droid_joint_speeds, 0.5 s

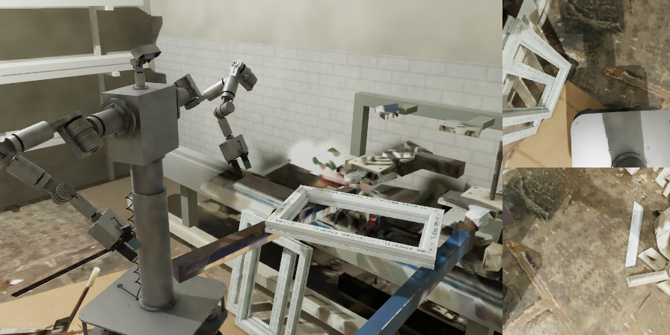R joints 41 -14 91 112 10 -9 -139, 344 -565 1092, 67 22 -71, 44 -89 14, 82. L joints -32 84 42 -112 103 -48 73, 397 201 1114, 44 -3 -90, -6 -100 1, 82. Torso joints 142. Base. Camera 1176 -1606 1840, -36 87 -34, 93 38 0

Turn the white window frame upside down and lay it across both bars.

[-0.90, 0.70, 0.56, -0.09, 0.65, 0.72, 0.23, 0.00, 0.00, 0.00, 0.00, 0.00, 0.00, 0.00, 0.00, 0.00, 0.000, 0.000, 0.000, -0.002]
